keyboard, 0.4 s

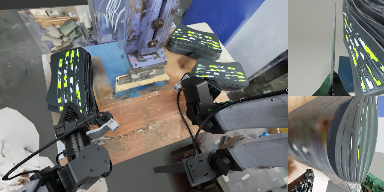R 319 530 298, 53 42 74, 23 -91 35, 55. L -132 440 159, -37 10 92, 2 99 -10, 1. Camera 574, 13 90 41, 99 -14 0

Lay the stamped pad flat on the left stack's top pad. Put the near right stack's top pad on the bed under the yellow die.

R> a1 L> f10 w1 x1
